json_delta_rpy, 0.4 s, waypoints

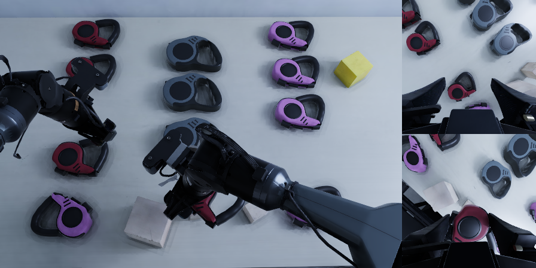R 193 6 162, 12 12 -99, 76 -65 2, 84. L 338 219 147, 21 -17 -96, -61 -79 1, 99. Camera 1 5 851, 40 -2 -92, 0 -100 2

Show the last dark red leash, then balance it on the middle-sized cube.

{"right": {"position": {"x": 13.7, "y": -6.5, "z": -38.7}, "rotation": {"roll": 0.4, "pitch": -2.9, "yaw": -39.9}, "grip": 0.44}, "left": {"position": {"x": -0.1, "y": 0.0, "z": 0.0}, "grip": 1.00}}
